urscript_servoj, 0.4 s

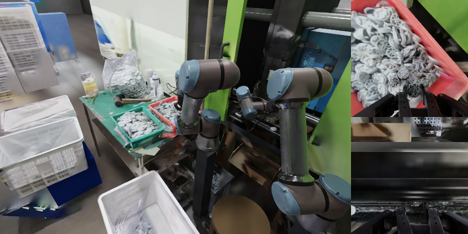R joints 145 -55 100 -156 -116 50, 391 274 58, 54 0 -84, 0 100 0, 37. L joints 149 -119 150 -127 -96 -169, 43 577 88, 13 2 -99, 74 -67 9, 29. Camera -730 -274 823, 52 65 -56, 78 -63 0
servoj([2.5262, -0.9541, 1.7422, -2.7145, -2.0207, 0.8812]) # right
rq_move(147) # right
servoj([2.5946, -2.0719, 2.6250, -2.2211, -1.6750, -2.9567]) # left
rq_move(170) # left

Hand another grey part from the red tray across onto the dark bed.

servoj([2.5450, -1.0170, 1.7588, -2.6647, -2.0232, 0.8899]) # right
rq_move(146) # right
servoj([2.5829, -2.1464, 2.5632, -2.0527, -1.7347, -2.8514]) # left
rq_move(201) # left
